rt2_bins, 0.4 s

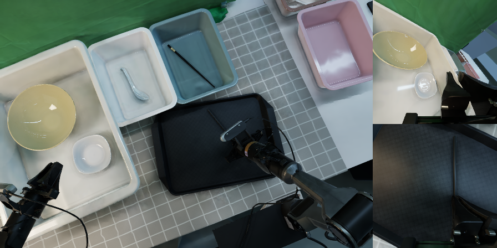R 272 -201 18, 36 11 -92, 32 -95 1, 4. L 360 322 227, 75 -56 -34, -29 -75 60, 22. Camera 217 0 982, 17 -7 -98, -34 -94 0

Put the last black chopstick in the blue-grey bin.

0 127 128 166 129 125 128 255 128 128 128 128 128 128 197
